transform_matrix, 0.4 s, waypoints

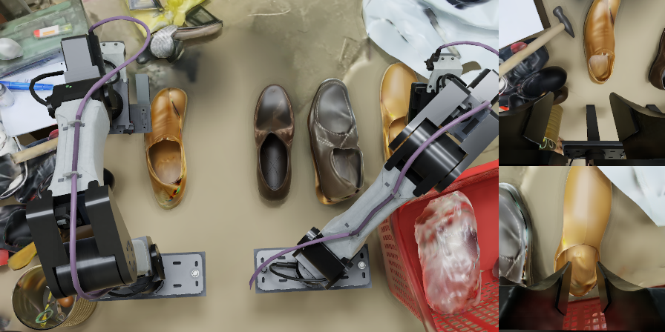R 307 -405 107, 53 10 -84, 1 -99 -12, 37. L 272 191 252, 33 0 -94, -1 -100 0, 87. Camera -80 -31 1245, 26 -1 -97, -5 -100 0
right matrix: 0.847 0.008 0.531 0.307 -0.055 -0.993 0.104 -0.405 0.528 -0.118 -0.841 0.107; gripper: 0.037
left matrix: 0.942 -0.012 0.334 0.272 -0.011 -1.000 -0.003 0.191 0.334 -0.001 -0.942 0.252; gripper: 0.087

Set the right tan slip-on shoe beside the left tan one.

right matrix: 0.873 -0.010 0.488 0.297 -0.053 -0.996 0.075 -0.426 0.486 -0.091 -0.869 0.100
